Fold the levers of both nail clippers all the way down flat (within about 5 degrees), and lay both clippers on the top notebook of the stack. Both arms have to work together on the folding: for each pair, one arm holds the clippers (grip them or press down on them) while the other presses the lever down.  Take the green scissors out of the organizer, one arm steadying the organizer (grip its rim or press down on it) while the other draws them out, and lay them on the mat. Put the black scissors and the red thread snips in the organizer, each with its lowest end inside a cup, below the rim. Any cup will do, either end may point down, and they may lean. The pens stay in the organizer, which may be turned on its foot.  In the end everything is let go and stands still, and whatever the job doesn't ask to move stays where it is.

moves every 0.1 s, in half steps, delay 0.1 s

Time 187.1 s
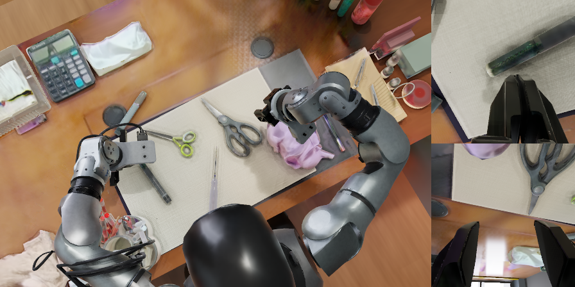C579 R523705313471592527430499428046e571664282 L448732285519598501512499401000e443662244

L504506511
L507504510
L508504510
L510504511
L512502512
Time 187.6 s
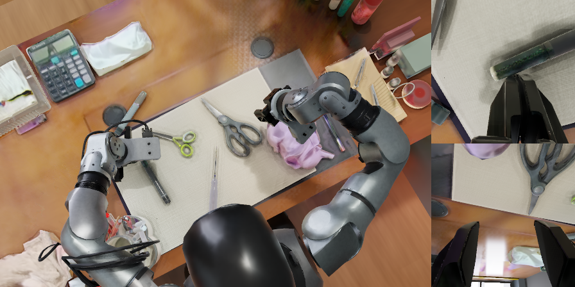C579 R523705313471592527430499428046e571664282 L450734287517598501510500401000e445663246

L512502512
L510502511
L512502512
L489490499
L468476488
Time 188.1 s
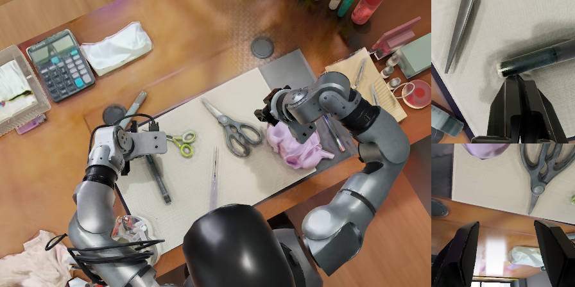C579 R523705313471592527430499428046e571664282 L453733290517598501510500401000e447664248

L454466481500492496514
L455464477499490493507
L458470476501480487511
L462472478504474482506e473500459
L465480480506468478517e473508459
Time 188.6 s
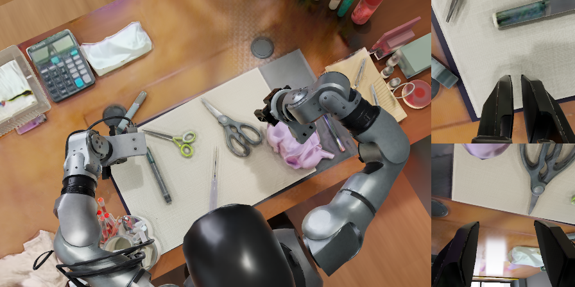C579 R523705313471592527430499428046e571664282 L444726287522598504521500402010e442661243

L469484481506468478513
L465484484507466479518
L466486482506462477512
L467488481506462477518
L466488482506462477512
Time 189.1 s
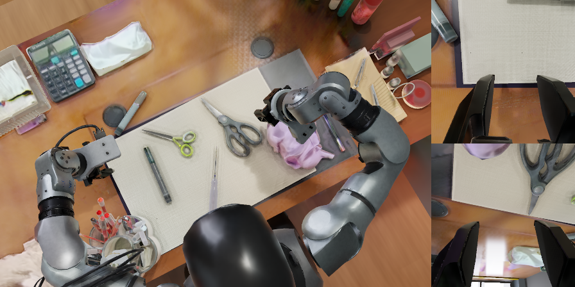C579 R523705313471592527430499428046e571664282 L436723282535592516545499411038e438662235

L464488482506462477518
L464488482506462477512
L463486479506462477518
L462484478507462479512
L456482471507460485511
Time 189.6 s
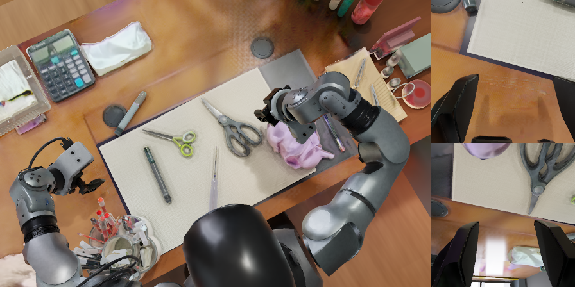C579 R523705313471592527430499428046e571664282 L429720279543585531567493426065e435663228

L454482466504460491505
L453482459503458497500
L453482454502458501500
L454482452500460504500
L463484461500468504500
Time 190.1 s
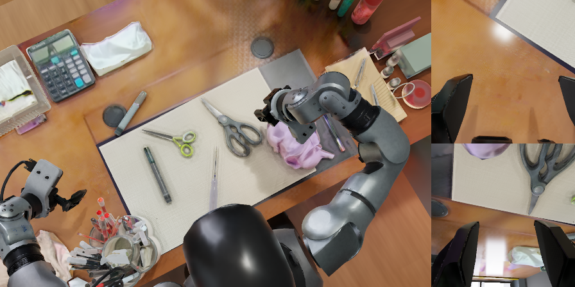C579 R523705313471592527430499428046e571664282 L417715271532582548587494451072e434659218

L469488466498474504500
L482496476497484501500
L483498479497486501500
L484498482499486502500
L481496478499484502500
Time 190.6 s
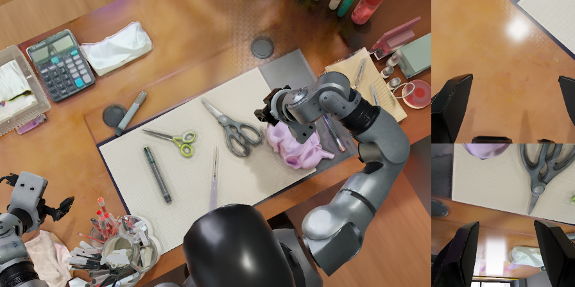C579 R523705313471592527430499428046e571664282 L412711265522582552594497465072e434656212

L486498483499488502500
L489498486499490502500
L491500487499490502500
L491500487498490499500
L489500486498492499500
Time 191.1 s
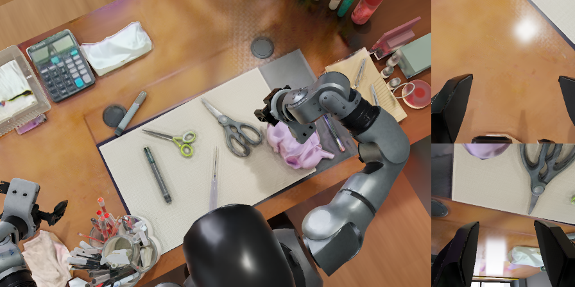C579 R523705313471592527430499428046e571664282 L409710263516582554596499473072e435655209

L489498486500492500500
L491500487499494502500
L495502491
L500504496
L498504495
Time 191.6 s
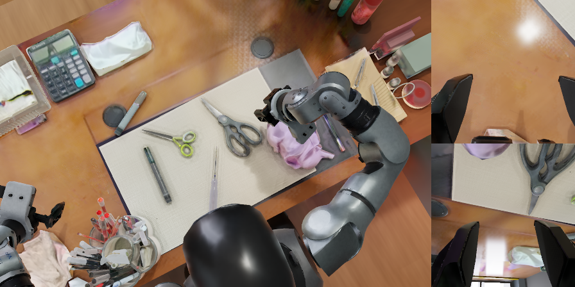C579 R523705313471592527430499428046e571664282 L408709262514582555597500476072e435655208

L498504495
L498504495
L498504495
L498504495
L498504495
L499502497
hold
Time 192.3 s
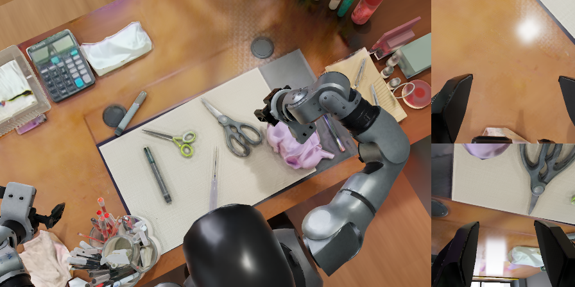C579 R523705313471592527430499428046e571665282 L408710261514583555597499476072e435655208

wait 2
R492510503499502502500e494506504
R468534507497504503500e477520512
R436566510495506502500e454538523
R412590506496506500500e433550527
R408598500500504496500e426550523
